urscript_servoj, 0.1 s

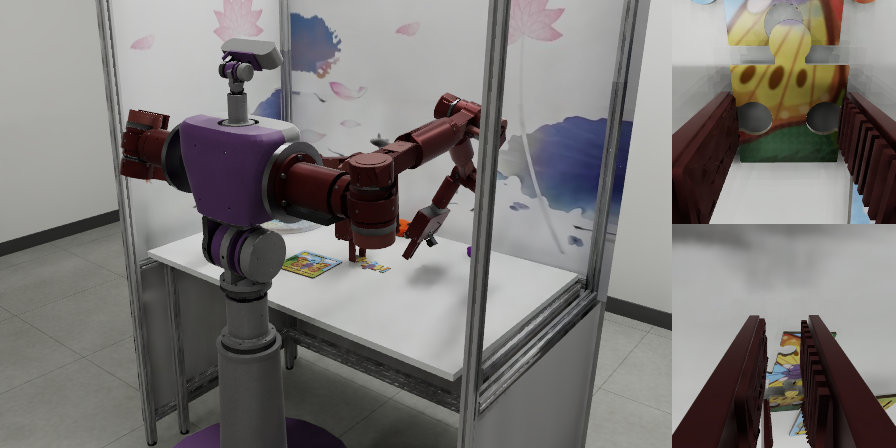R joints 5 90 106 49 9 59 78, 566 -81 56, -21 40 -89, -97 -19 14, 12. L joints 18 89 -10 -70 -70 93 23, 526 77 22, 0 1 -100, -100 1 0, 39. Camera -1027 -1152 845, 72 61 -34, 65 -76 0
servoj([0.0958, 1.5765, 1.8582, 0.8515, 0.1638, 1.0233, 1.3700]) # right
rq_move(221) # right
servoj([0.3118, 1.5539, -0.1681, -1.2232, -1.2246, 1.6172, 0.4088]) # left
rq_move(147) # left

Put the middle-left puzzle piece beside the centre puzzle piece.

servoj([0.0934, 1.5721, 1.8583, 0.8446, 0.1641, 1.0262, 1.3665]) # right
rq_move(224) # right
servoj([0.3082, 1.5624, -0.1659, -1.2132, -1.2235, 1.6160, 0.4076]) # left
rq_move(160) # left
